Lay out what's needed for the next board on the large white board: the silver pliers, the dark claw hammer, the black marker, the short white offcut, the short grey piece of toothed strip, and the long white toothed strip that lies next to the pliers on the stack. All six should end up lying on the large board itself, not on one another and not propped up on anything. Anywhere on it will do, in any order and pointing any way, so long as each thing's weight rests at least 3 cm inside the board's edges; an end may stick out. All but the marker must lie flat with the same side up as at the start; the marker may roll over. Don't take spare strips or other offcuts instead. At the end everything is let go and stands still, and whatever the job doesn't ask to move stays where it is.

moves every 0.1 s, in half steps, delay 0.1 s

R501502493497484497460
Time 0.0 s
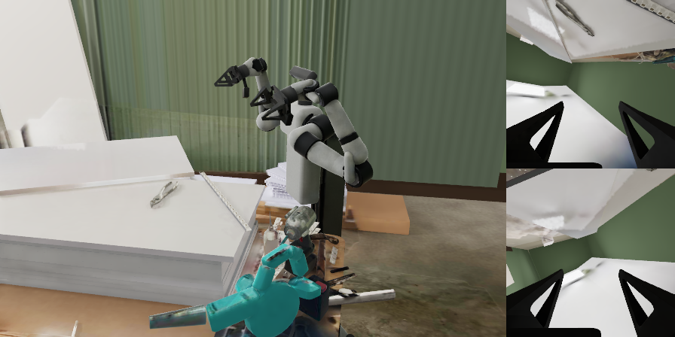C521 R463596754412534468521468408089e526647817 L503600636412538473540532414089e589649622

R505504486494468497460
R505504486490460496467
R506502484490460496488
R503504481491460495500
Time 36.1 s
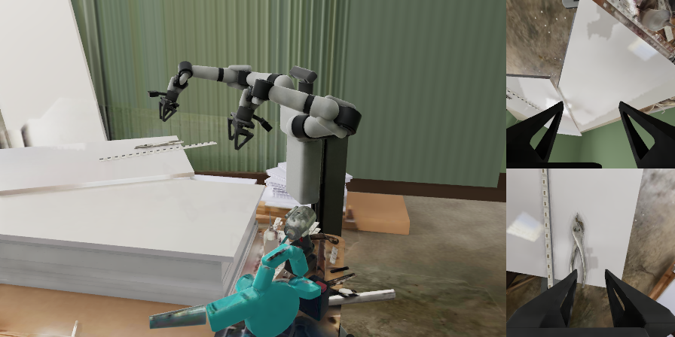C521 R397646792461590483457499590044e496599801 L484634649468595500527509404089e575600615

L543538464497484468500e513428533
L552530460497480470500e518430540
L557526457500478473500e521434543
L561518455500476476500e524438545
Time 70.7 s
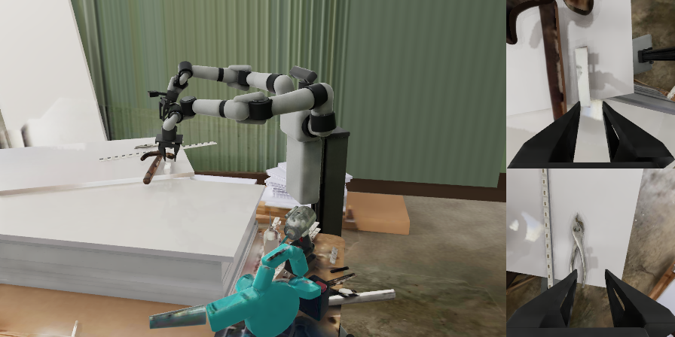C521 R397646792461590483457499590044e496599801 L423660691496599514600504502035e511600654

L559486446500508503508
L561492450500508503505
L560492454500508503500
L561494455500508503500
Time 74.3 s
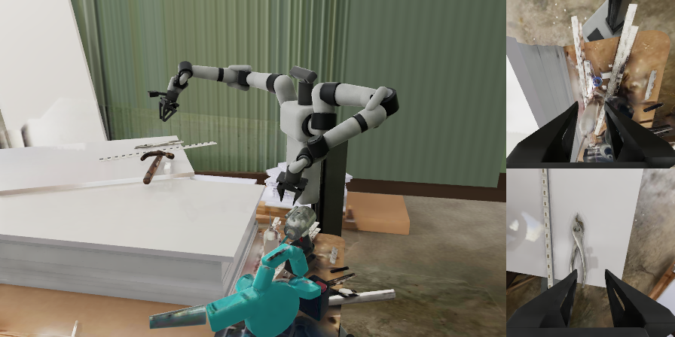C521 R397646792461590483457499590044e496599801 L533684635486597519593519470042e613593644

L555536474
L557538473499498499500
L557540473
L555540477499498499500e497492503
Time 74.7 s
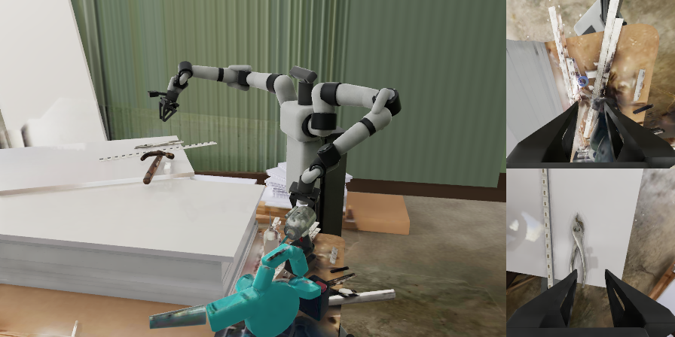C521 R397646792461590483457499590044e496599801 L545693630487598517594518470042e615594646

L557540476e493488499
L560542475500498494500
L560542475500496494500
L558544480500498494500
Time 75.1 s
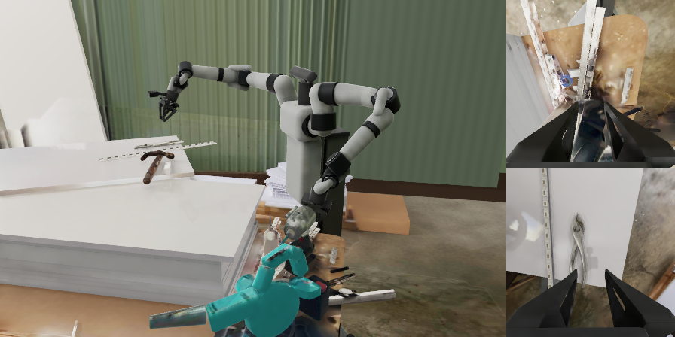C521 R397646792461590483457499590044e496599801 L556702626488598517595516472042e614593646

L552542474
L548540473498498496500e464488471
L541534478e462486471
L535528485500500494500
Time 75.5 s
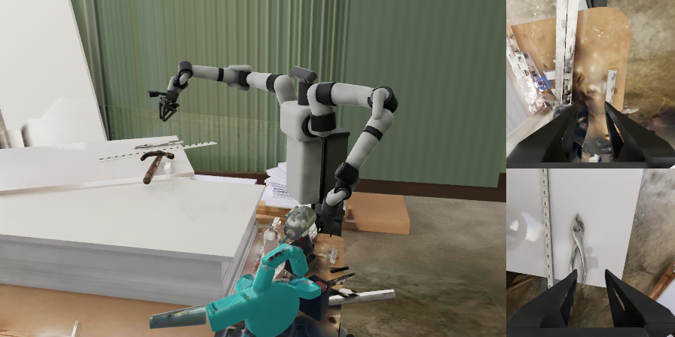C521 R397646792461590483457499590044e496599801 L565709622490598516595514473042e611592643

L524516492
L518512492
L515512489501500499500
L521514489e476496481
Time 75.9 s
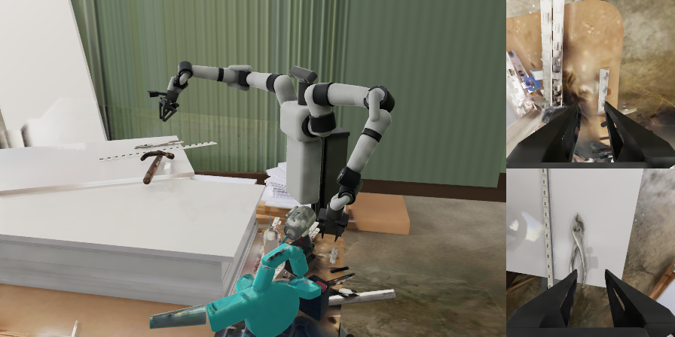C521 R397646792461590483457499590044e496599801 L569712620492598516595513473042e607592640

L514512491
L512510492500498497500
L514508496
L514508494
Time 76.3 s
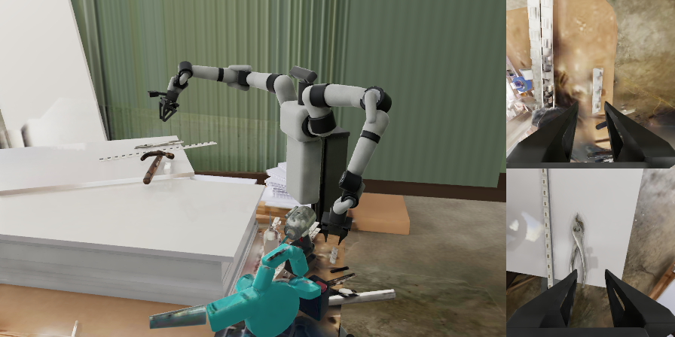C521 R397646792461590483457499590044e496599801 L572715619493598517596511473042e603592637

L511508491
L510506495
L504502496
L504500496
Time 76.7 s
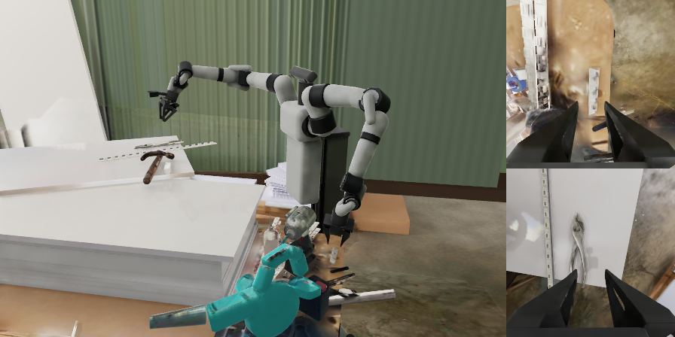C521 R397646792461590483457499590044e496599801 L573716618493598517596511474042e602592636

L503500497
L501500496
L503500497
L503500497
hold
L501518496
L500532497
L500536503
L497524506
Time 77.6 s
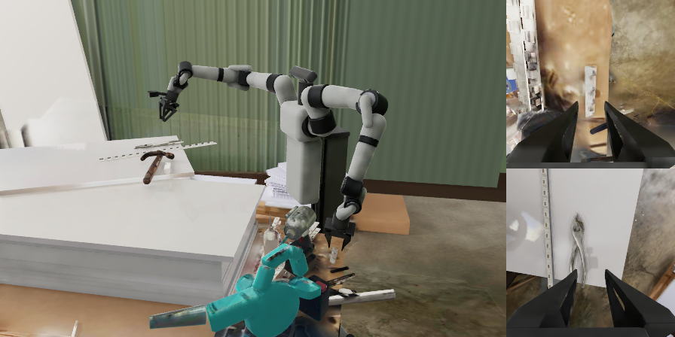C521 R397646792461590483457499590044e496599801 L574721617493598516596511473042e598594632

L499518501
L497516503
L497516503
L499514504
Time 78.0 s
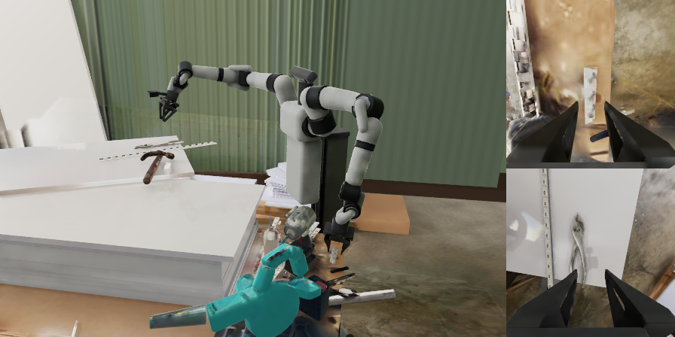C521 R397646792461590483457499590044e496599801 L573724617494598516596511473042e595595630

L500514503
L499514501
L499508501
L499506501
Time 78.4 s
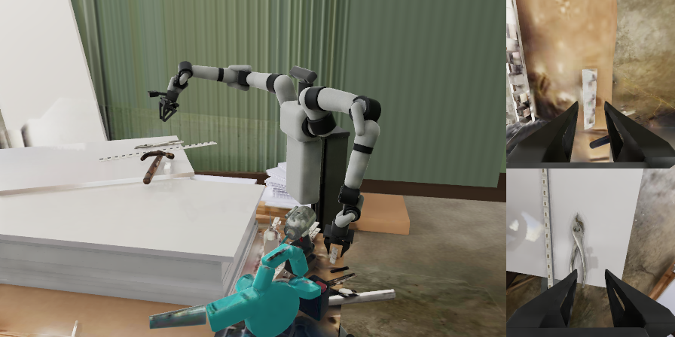C521 R397646792461590483457499590044e496599801 L573726617494598517596511473042e592597628

L499506501
L499504501500500500460
L499502501500500500460
L499500501500498500473
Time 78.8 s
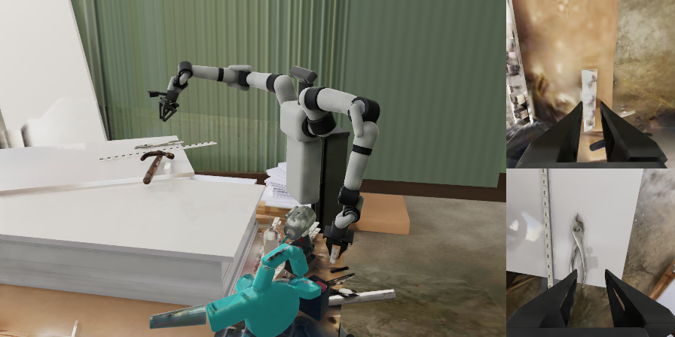C521 R397646792461590483457499590044e496599801 L573727617494598517596511473024e591597627

L499500501500498500482
L499500501500500500482
L499500501500500500482
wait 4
L499480501
L499460501
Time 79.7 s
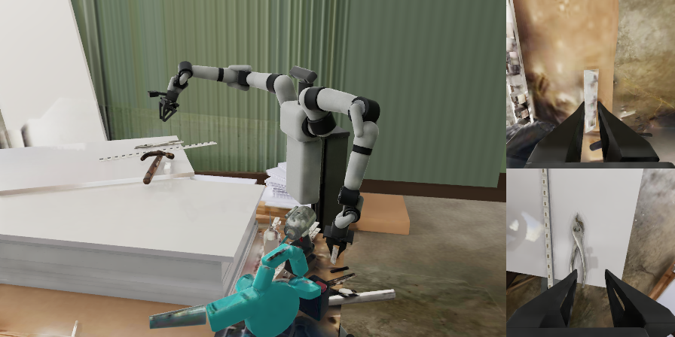C521 R397646792461590483457499590044e496599801 L573727617494598517596511473020e593597628

L490438505
L481430507
L462430512
L457436518500500503490e539476543
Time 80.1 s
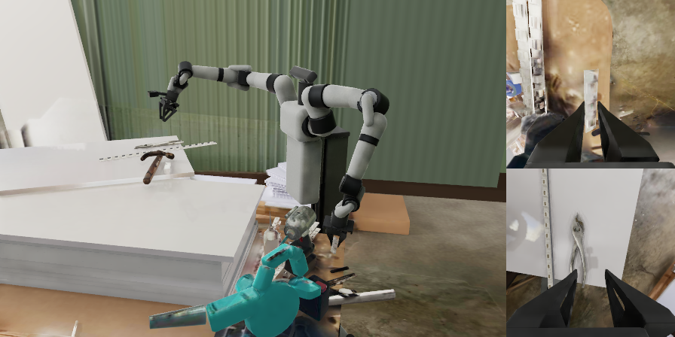C521 R397646792461590483457499590044e496599801 L573716619495598517596509473020e601592635

L449444527e527480532
L452450532501500501490
L459456543504500501490
L447452533
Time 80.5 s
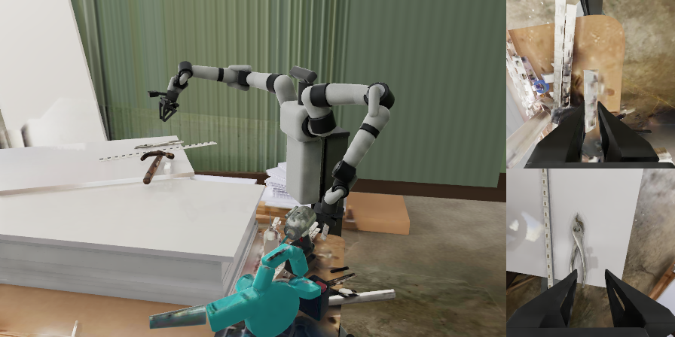C521 R397646792461590483457499590044e496599801 L563705626495598518596510472020e608589642

L438452528500502503490
L441456533
L441456533500502503490
L441456530500502506490
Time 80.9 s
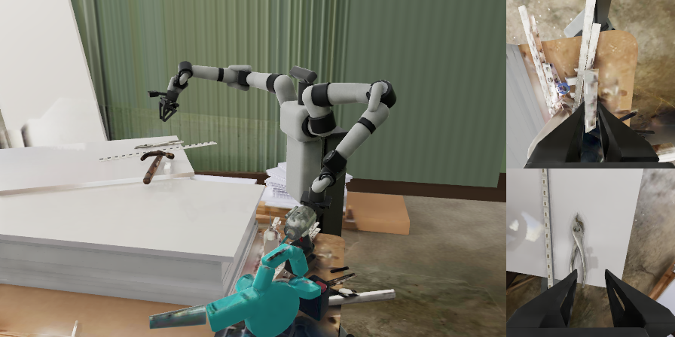C521 R397646792461590483457499590044e496599801 L552697632495598519595511471020e610588645

L441456527
L439456526
L438456530
L439456529499504501490
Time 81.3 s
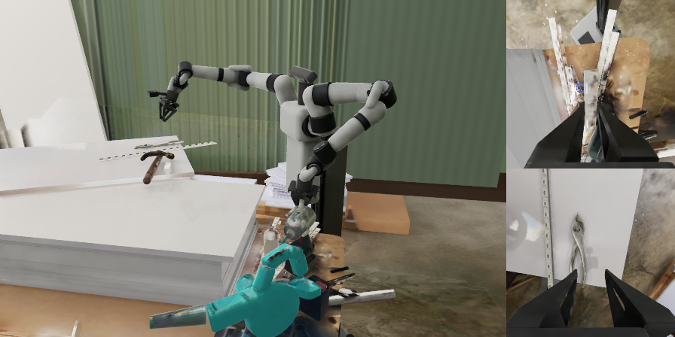C521 R397646792461590483457499590044e496599801 L541689637493598519595512472020e610587645

L436454529
L436454529
L438456530
L436456529
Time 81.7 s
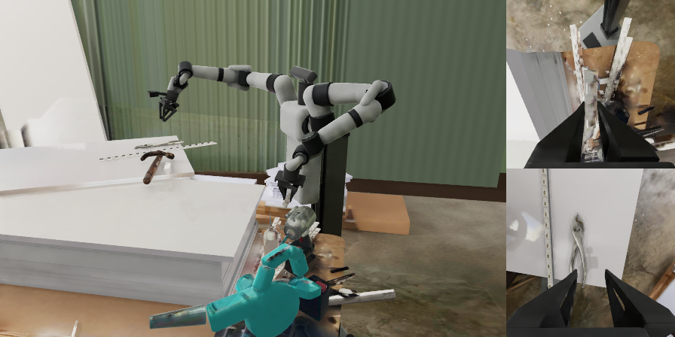C521 R397646792461590483457499590044e496599801 L530682642493598519595512471020e608588642

L435456531
L437458532499502501490e477512472
L439460532e472512472
L436458529497504500490
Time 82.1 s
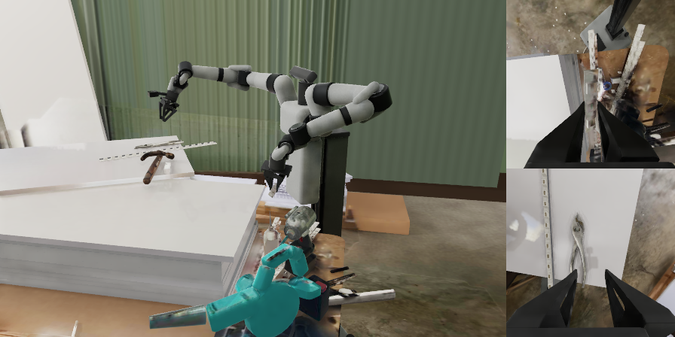C521 R397646792461590483457499590044e496599801 L518674648493598519595512471020e602589636

L432460522
L434464529497502500490
L437472532497500500490
L434472532497500500490
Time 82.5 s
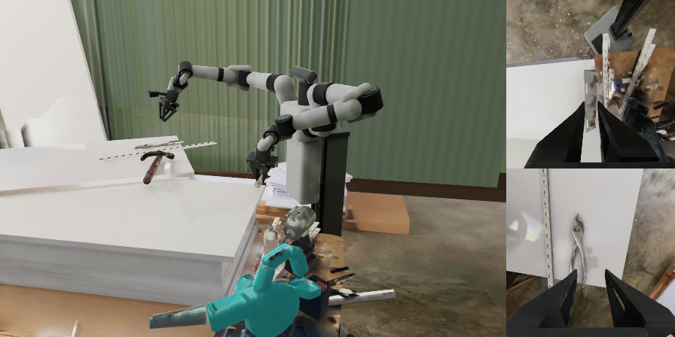C521 R397646792461590483457499590044e496599801 L505668652493598517595512472020e593589630

L435478536499500499490
L434480538499498499490
L439488542e421492489
L437490543500500497490e419492495
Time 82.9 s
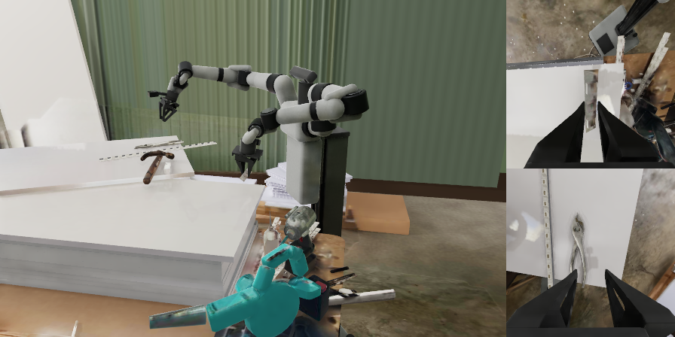C521 R397646792461590483457499590044e496599801 L492665659494598516596510474020e579589626

L434490543499498499490
L430486548499498501490
L436496547501498499490
L439500547501496499490
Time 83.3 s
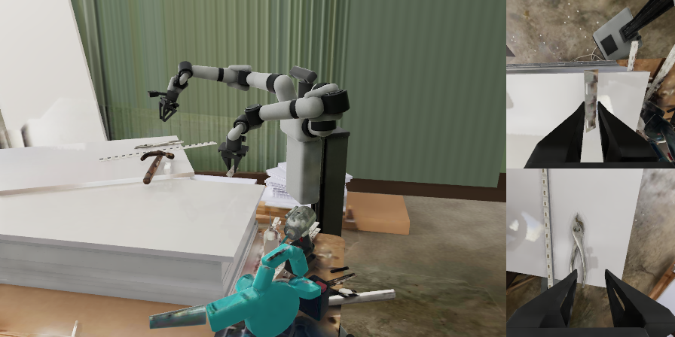C521 R397646792461590483457499590044e496599801 L479663666493599515597510477020e563589625

L440502549501496499490
L442502553501496499490
L439500553501494499490
L442500553503494497490
